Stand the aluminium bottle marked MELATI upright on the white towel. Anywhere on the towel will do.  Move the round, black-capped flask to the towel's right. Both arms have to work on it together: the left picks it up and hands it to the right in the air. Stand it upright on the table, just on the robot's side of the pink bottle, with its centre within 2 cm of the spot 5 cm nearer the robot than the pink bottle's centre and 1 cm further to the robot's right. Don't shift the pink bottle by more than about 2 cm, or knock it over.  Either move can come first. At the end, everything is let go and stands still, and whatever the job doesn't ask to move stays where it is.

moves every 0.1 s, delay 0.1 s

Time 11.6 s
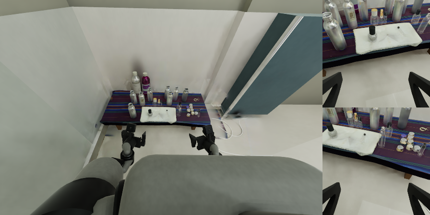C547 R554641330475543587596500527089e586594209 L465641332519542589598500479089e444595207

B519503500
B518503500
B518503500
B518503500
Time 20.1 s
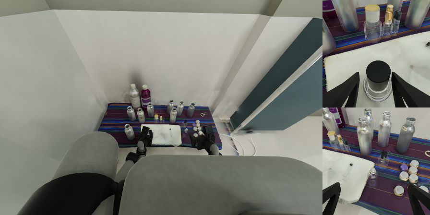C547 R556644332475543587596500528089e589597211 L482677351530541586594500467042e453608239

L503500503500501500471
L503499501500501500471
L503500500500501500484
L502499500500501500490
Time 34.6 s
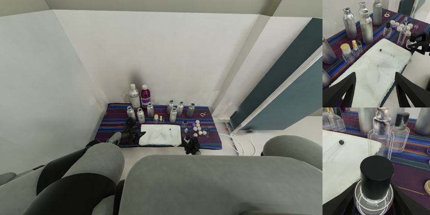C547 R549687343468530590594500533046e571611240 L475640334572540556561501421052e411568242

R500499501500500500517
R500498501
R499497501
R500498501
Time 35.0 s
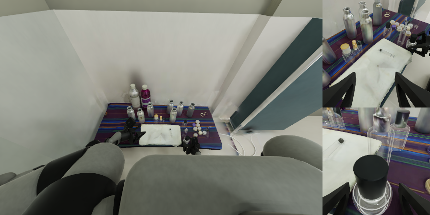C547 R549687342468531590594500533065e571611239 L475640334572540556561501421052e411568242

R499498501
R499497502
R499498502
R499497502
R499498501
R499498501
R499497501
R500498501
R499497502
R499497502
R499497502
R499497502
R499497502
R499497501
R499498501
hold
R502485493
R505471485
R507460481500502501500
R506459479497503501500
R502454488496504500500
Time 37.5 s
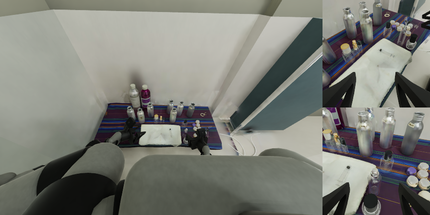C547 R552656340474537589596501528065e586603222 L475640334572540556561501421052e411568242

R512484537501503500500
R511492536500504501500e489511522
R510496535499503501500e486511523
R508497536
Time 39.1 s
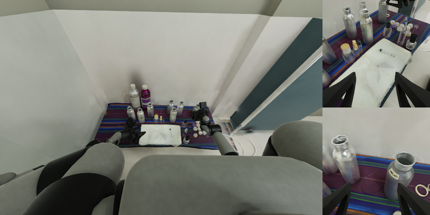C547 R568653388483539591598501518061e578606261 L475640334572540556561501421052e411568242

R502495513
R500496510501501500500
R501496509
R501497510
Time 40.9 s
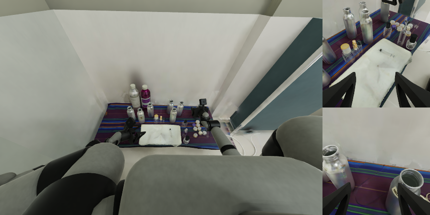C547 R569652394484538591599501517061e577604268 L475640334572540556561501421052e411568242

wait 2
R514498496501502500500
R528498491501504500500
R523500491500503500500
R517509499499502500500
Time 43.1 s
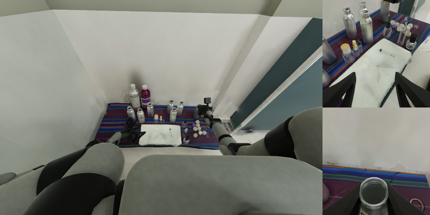C547 R582657403491537593600500510031e574597282 L475640334572540556561501421052e411568242

R500501499499500500488
R500500500500500500488
R501502499
R500502499
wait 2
R501483500
R501466500
R502449499
R503445499
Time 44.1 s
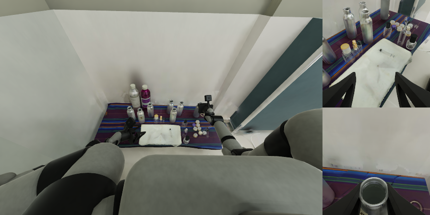C547 R582648403490537592599501511031e577599278 L475640334572540556561501421052e411568242

R496448492500500500490
R488453486499498500490
R480474478499496500490
R476495473499496500490
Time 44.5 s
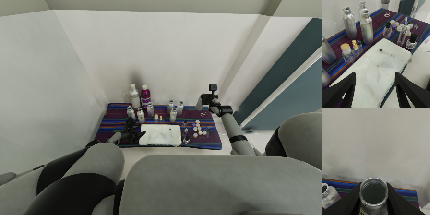C547 R579626401488536593599500512031e583600270 L475640334572540556561501421052e411568242

R472507469498496501490
R482507479498497501490
R484502482499497500490
R478498479500496500490
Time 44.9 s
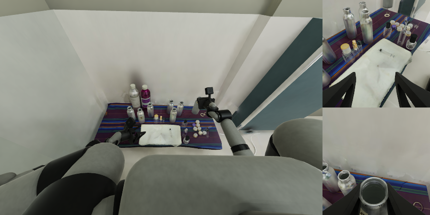C547 R570627391483537591598500519031e584603261 L475640334572540556561501421052e411568242

R473498474500496501490
R481503480499497501490
R481506481498497501490
R475503478499496500490
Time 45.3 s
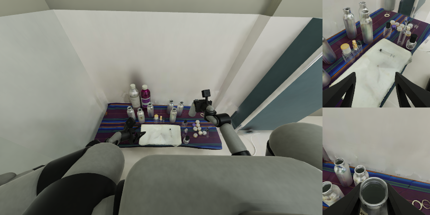C547 R562626384478537590597500523031e585604255 L475640334572540556561501421052e411568242

R469499476500495500490
R480502484499497500490e495504488
R482506485499498500490e493505489
R474503484500497500490
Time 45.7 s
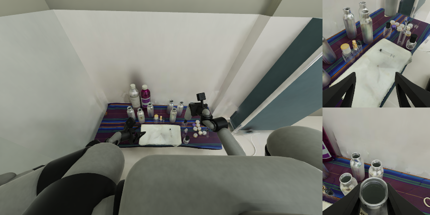C547 R553627377474538589596500528031e584605251 L475640334572540556561501421052e411568242

R465500481500495501490
R479500487500497500490
R481502490500497500490
R474503489501497499490
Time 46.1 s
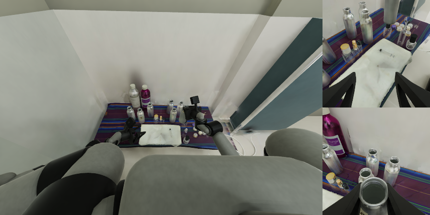C547 R542629371468538587594501534031e582607248 L475640334572540556561501421052e411568242

R464504486501495500490e489504495
R478502491e490504495
R478501494500498501490
R469503493500496501490
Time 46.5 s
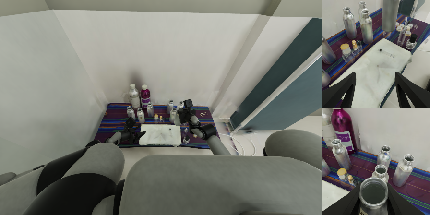C547 R532631367465539585592500538031e580608246 L475640334572540556561501421052e411568242

R461504492500495501490
R479501498
R479500499501498500490
R471502498501497500490e483504502
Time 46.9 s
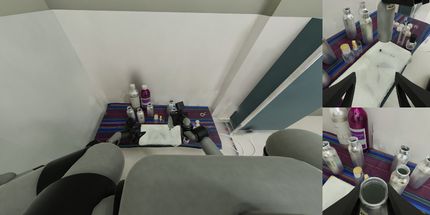C547 R520634363459539582590501544031e576608247 L475640334572540556561501421052e411568242

R463501497502495501490e479505502
R476501497501497502490
R477508496500497502490
R471514494500497501490
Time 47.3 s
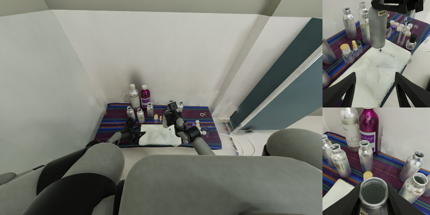C547 R509635363456537582588500548031e570610249 L475640334572540556561501421052e411568242

R464516493499496501490
R479505498
R492509503
R495515503502499500490
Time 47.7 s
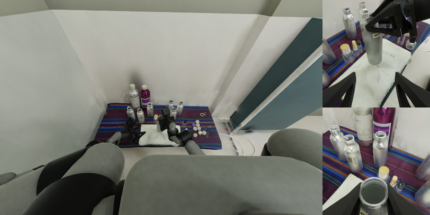C547 R499642360451539578585502552031e566610250 L475640334572540556561501421052e411568242

R496522501e489502498
R497518500e489502497
R495508500
R496507499
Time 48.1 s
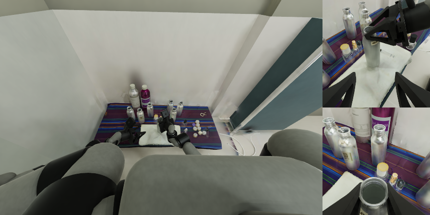C547 R499650361452539579585500552031e563611250 L475640334572540556561501421052e411568242

R497507500
R498507500
R499507499
R500505500
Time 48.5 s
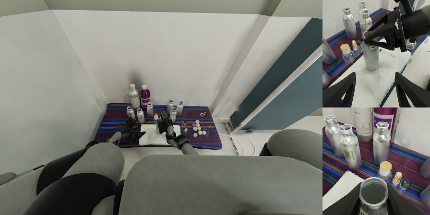C547 R498653361451538579585500553031e562611251 L475640334572540556561501421052e411568242

R498505500
R498505501
R499503500
hold
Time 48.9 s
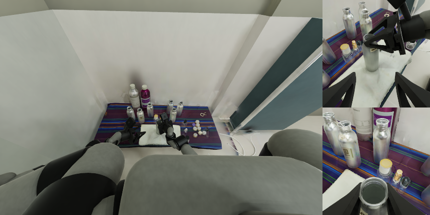C547 R497655361451537579585500552031e561611251 L475640334572540556561501421052e411568242

hold
hold
R500500500500500501526
R500500500500500501526
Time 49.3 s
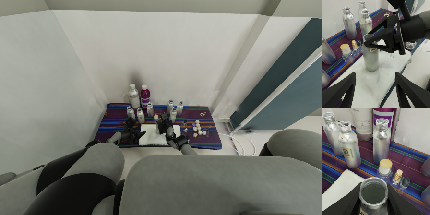C547 R497655361451537579585500552034e561611251 L475640334572540556561501421052e411568242

R500500499500500500519
R499501499
hold
hold
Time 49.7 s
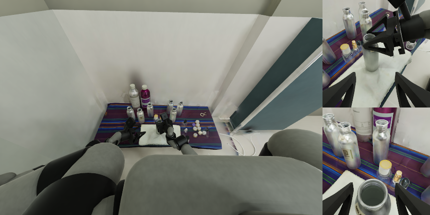C547 R498655361451537579585500553055e562611250 L475640334572540556561501421052e411568242

hold
R504494491
R510487484
R516483475499500500509
R516485468498500500509
R517485467498500500511
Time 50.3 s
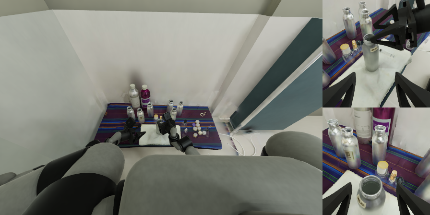C547 R503647355451535580585499553063e568610243 L475640334572540556561501421052e411568242

R517485468498500500507
R510492480
R503501491
R501504497
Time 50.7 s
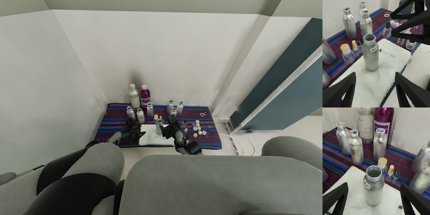C547 R506641347450535579585499553069e574609236 L475640334572540556561501421052e411568242

R501503498
R501503498
R501503498
R500503498
R500503497
R501502498
R501502498
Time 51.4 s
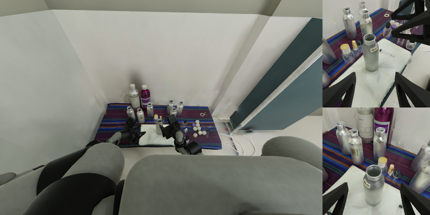C547 R507642347451536579585499553069e574609236 L475640334572540556561501421052e411568242

hold
R500502499
R500502499
hold
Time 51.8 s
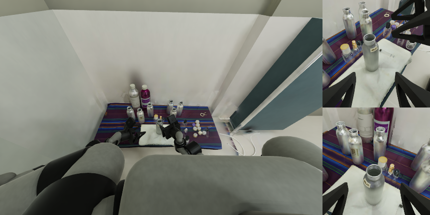C547 R507642347451536579585499553069e574609236 L475640334572540556561501421052e411568242

hold
hold
hold
hold
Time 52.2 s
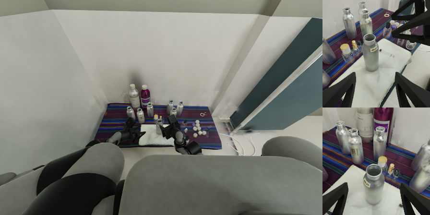C547 R507642347451536579585500553069e574609236 L475640334572540556561501421052e411568242

hold
hold
hold
hold
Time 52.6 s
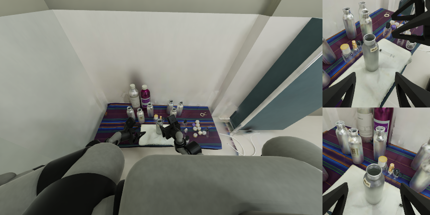C547 R507642347451536579585500553069e574609236 L475640334572540556561501421052e411568242

done
